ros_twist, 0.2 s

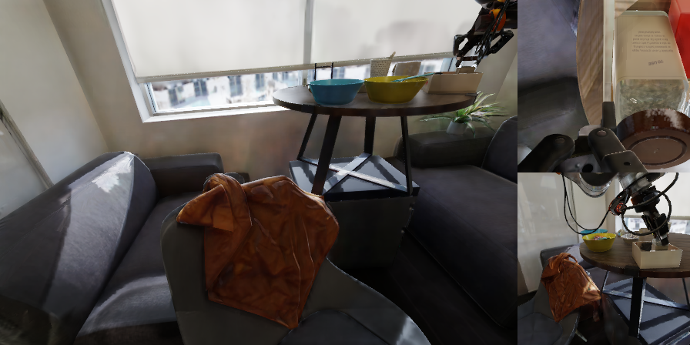R 511 -517 91, 26 -36 -90, 81 59 0, 43. Camera 178 525 147, 77 -42 -48, -51 -86 -6

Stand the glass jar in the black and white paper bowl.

twist: {linear: {x: 0.001, y: 0.001, z: 0.182}, angular: {x: 0.00, y: 0.01, z: 0.05}}
gripper: {position: 0.003}
